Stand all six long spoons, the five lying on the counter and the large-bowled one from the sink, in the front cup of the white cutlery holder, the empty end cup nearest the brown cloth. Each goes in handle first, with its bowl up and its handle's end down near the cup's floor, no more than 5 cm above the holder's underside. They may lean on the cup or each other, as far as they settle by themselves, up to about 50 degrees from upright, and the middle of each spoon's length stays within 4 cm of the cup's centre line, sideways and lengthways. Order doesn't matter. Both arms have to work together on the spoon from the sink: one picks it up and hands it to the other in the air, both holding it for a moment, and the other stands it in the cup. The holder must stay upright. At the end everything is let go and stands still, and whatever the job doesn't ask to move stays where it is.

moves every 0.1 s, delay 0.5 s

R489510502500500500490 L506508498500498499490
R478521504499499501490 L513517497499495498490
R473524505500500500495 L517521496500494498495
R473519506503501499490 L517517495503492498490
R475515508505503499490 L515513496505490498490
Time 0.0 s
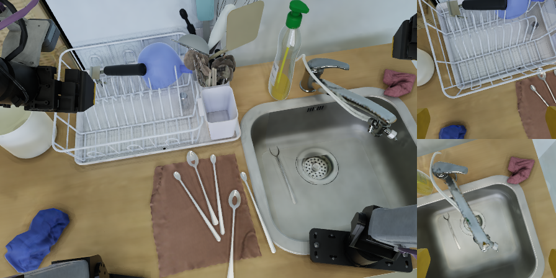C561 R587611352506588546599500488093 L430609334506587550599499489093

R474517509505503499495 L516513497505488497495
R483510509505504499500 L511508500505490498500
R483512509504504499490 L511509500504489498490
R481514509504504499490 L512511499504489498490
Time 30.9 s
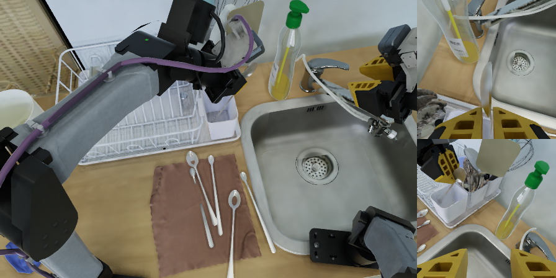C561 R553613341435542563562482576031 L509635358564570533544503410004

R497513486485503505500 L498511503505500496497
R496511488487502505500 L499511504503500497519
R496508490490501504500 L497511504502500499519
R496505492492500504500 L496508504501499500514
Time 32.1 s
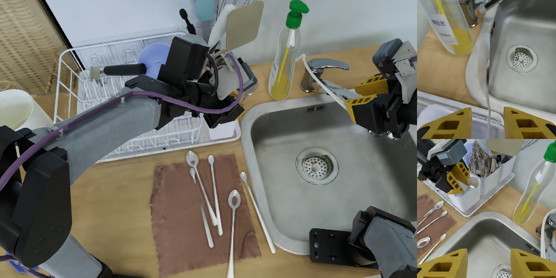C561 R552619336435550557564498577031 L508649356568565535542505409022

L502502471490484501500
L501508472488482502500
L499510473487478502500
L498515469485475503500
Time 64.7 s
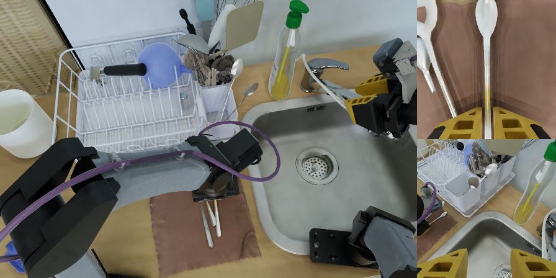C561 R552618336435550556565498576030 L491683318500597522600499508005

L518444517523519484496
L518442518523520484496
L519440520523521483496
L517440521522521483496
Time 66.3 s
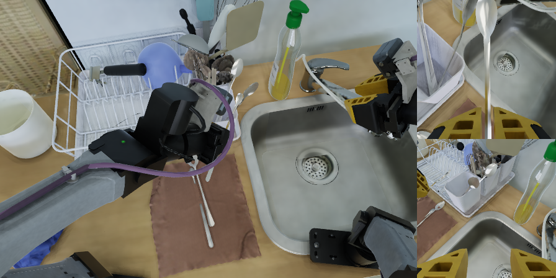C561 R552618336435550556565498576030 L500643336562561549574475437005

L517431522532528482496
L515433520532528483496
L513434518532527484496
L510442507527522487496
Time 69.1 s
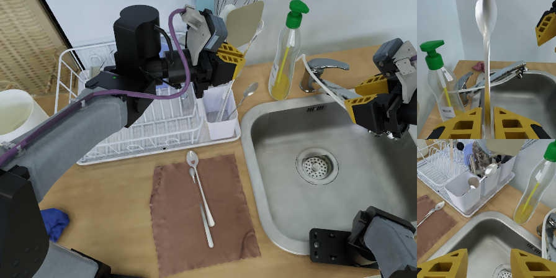C561 R552618336435550556565498576030 L509614355595517525525500403005

hold
hold
L499514507
L498528513
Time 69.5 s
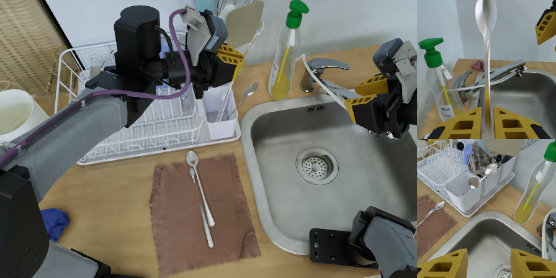C561 R552618336435550556565498576030 L509615355595517525525499403005

L498534515
L500550514
L501562509
L502559505
L499556500
L497552494
L497543493502503499496
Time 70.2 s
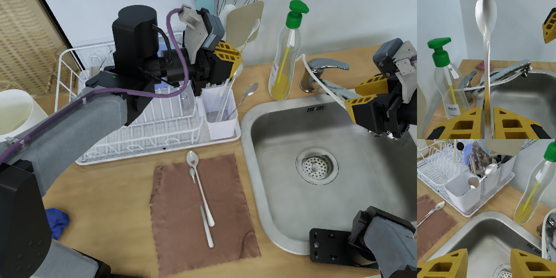C561 R552618336435550556565498576030 L507616358595516527527501404005

L497541492501503499496
L498537491501503499496
L498537490500503499496
L498537490499504499496
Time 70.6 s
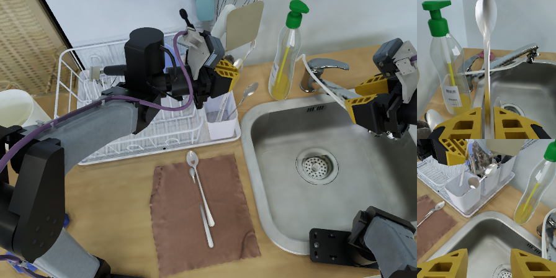C561 R552618336435550556565498576030 L506632360594518528528499404005

L499529491499504499518
L500522492499504499518
L501518491499503500514
L501519491498503500500
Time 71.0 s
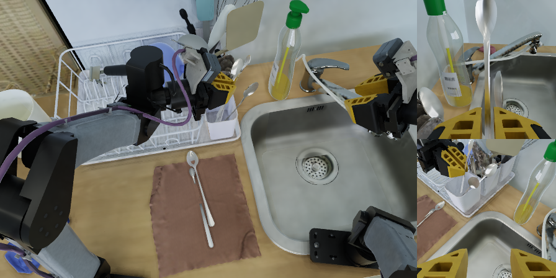C561 R552618336435550556565498576030 L505640359594518529529500404005

L501521491497503500500
L501521491497503500500
L495516489491500505500
L489506489486497509500
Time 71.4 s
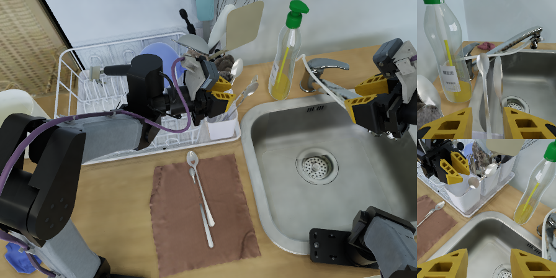C561 R552618336435550556565498576030 L504642359594517529529501404021

L485498485482493512500
L482491483480490514500
L481492481479487515500
L481498479477486516500
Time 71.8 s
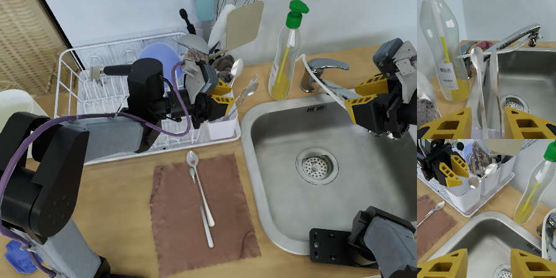C561 R552618336435550556565498576030 L504646357595518527528500404022

L483503476476485517500
L483504474476484516500
L486504470477483516496
L486504469477482515500
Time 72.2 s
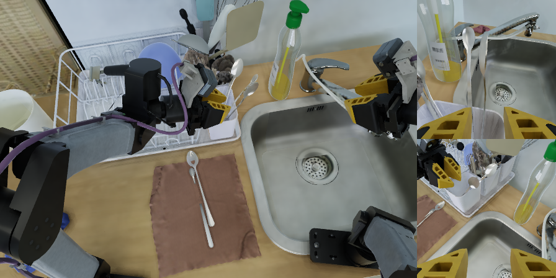C561 R552618336435550556565498576030 L500645352590532528534488407022

L485506468478481515500
L484507469478479514500
L485509468479478514500
L484511468480477514500
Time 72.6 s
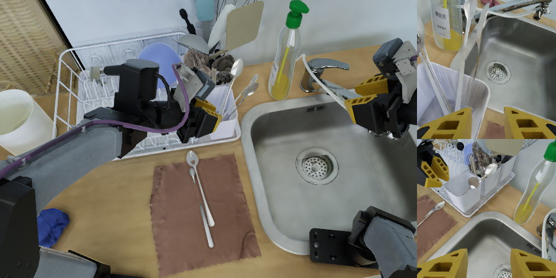C561 R552618336435550556565498576030 L496647345581551531548476415021

L484514468480476514500
L483517468481474514500
L482520469481473514500
L481522471482473514500
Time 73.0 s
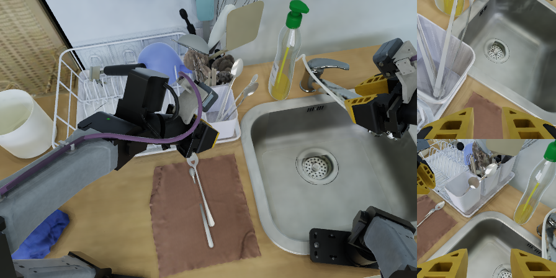C561 R552618336435550556565498576030 L494650335569566531563468429019

L480524473483472515500
L480525475484471515495
L480526478485471515500
L480529482485470515500
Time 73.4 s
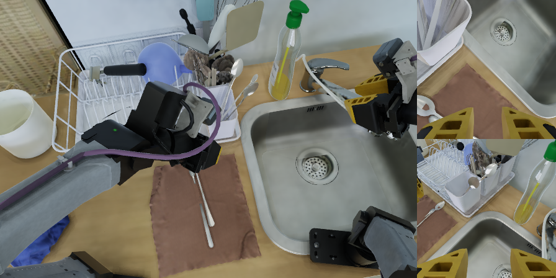C561 R552618336435550556565498576030 L493653328557577530576466444019

L480533486486470516500
L481532489487470517500
L482529494489471516500
L484524498491473515500
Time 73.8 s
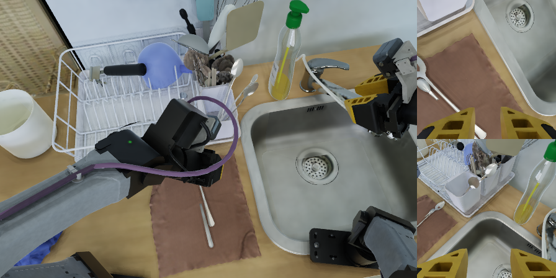C561 R552618336435550556565498576030 L492658320543586528588467466016

L487514502494477512500
L490507504497481509500
L492503504499485508500
L491504503499487508500
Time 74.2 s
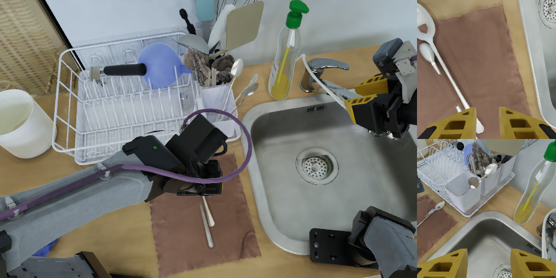C561 R552618336435550556565498576030 L490670315523595522597477496014

L492504503499489508500
L492503503499490508500
L493502503499491508500
L493502503499491508500
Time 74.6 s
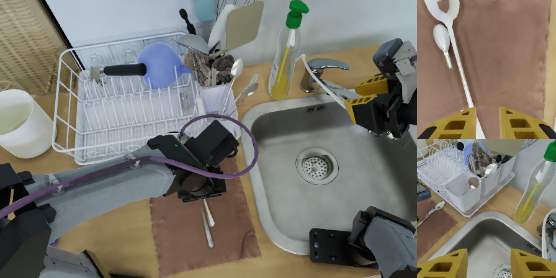C561 R552618336435550556565498576030 L489676316514597519598483514014

L492500502500493508500
L491498501500495507500
L491495500501496507500
L492495500501497506500
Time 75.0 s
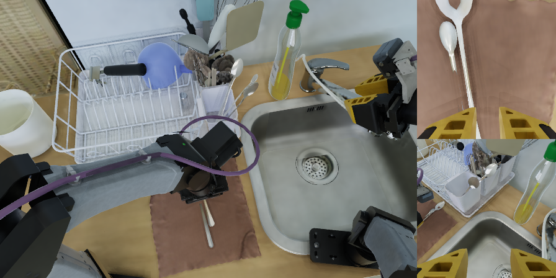C561 R552618336435550556565498576030 L489679316510598518597486522014

L492495500501497506500
L492495500500497506500
L492496499500498506500
L492498497499499505500
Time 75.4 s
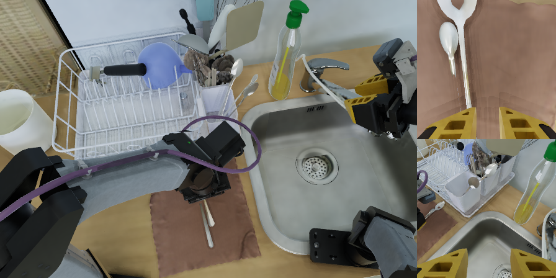C561 R552618336435550556565498576030 L489680317508598517596488526014

L493501496499499504500
L495501497499500503500
L498501498
hold
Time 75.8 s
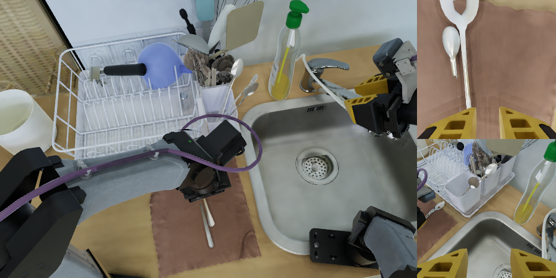C561 R552618336435550556565498576030 L489679318506598519595489528014

hold
hold
hold
L499507499498500502500
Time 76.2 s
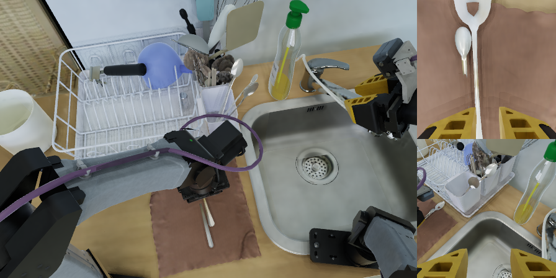C561 R552618336435550556565498576030 L487679317502598518596493529014

L497514497496500504500
L496517496495500505500
L496515496496500504500
L497512497496500503500
L497512496496500503500
L497512496497500503500
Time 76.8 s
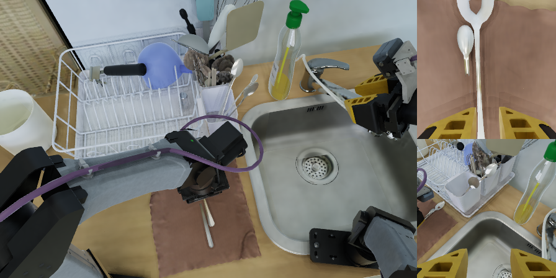C561 R552618336435550556565498576030 L486680316500599517596495528014

L497512496497500502486
L496512496498500502486
L499512497
L500512497
